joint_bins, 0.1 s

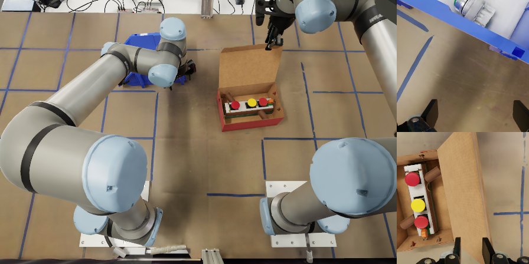R joints 93 -80 84 -97 -90 -85, 572 -206 311, 4 1 -100, 100 -3 4, 28. L joints -103 -105 -104 -60 91 -44, 513 122 133, 0 0 -100, 53 -85 0, 87. Camera 28 52 959, 31 -1 -95, 0 -100 1

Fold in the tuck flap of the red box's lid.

128 129 126 128 128 126 85 128 128 128 128 128 128 254
